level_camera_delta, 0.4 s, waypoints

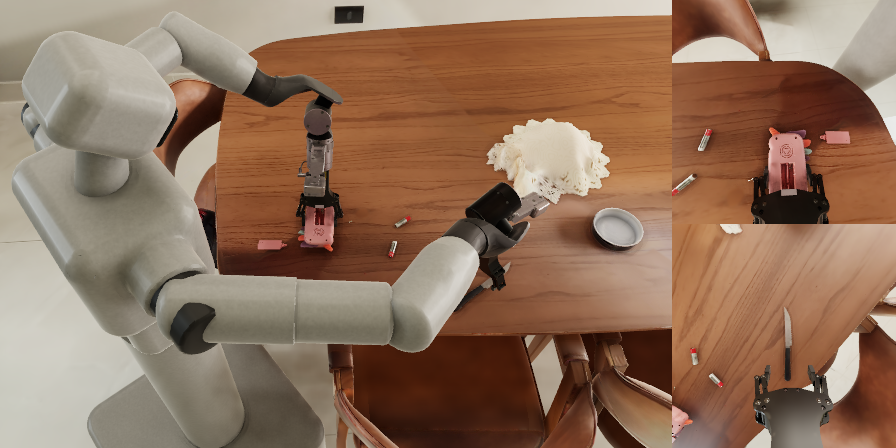R 302 1074 663, 14 98 11, 60 0 -80, 69. L -42 1135 845, -2 91 -41, -100 -1 2, 67. Camera 1162, 0 81 59, 100 0 0

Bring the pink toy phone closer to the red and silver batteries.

R500500500500500500501 L500509499500500500489
